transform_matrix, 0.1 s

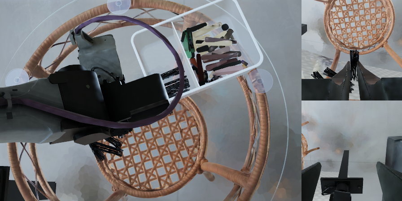R 275 -439 323, 50 0 -87, 2 -100 1, 87. L 132 95 16, 36 6 -93, 20 -98 1, 10. Camera 13 -29 700, 21 9 -97, 2 -100 -9
right matrix: 0.866 0.017 0.500 0.275 0.020 -1.000 0.000 -0.439 0.500 0.010 -0.866 0.323; gripper: 0.087
left matrix: 0.913 0.201 0.356 0.132 0.191 -0.980 0.063 0.095 0.361 0.011 -0.932 0.016; gripper: 0.010

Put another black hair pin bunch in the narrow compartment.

right matrix: 0.865 0.016 0.501 0.275 0.019 -1.000 -0.001 -0.439 0.501 0.010 -0.866 0.323
left matrix: 0.910 0.200 0.362 0.130 0.217 -0.976 -0.007 0.094 0.352 0.084 -0.932 0.048; gripper: 0.000
